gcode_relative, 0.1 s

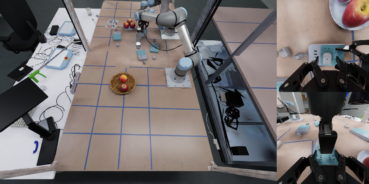R 368 -392 51, 15 86 -49, 98 -18 0, 68. L 372 -355 54, 0 0 -100, -18 -98 0, 68. Camera 445 1128 1024, -3 -49 -87, -100 -1 4

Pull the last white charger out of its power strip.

T1 G91 G1 X0.1 Y0.6 Z-0.8 A0.0 B0.0 C0.0 S67.8
T2 G91 G1 X0.3 Y-0.2 Z-1.1 A0.0 B0.0 C0.0 S68.3
